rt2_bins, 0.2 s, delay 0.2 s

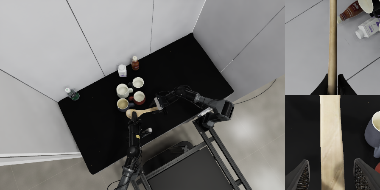R 244 -1 228, 10 78 -62, 98 -17 -6, 44. L 261 118 302, 84 -47 -27, 5 56 -83, 6. Camera 63 186 1414, 24 -15 -96, -52 -85 0

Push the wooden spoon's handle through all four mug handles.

0 115 114 135 122 121 127 130 125 131 124 117 139 133 255
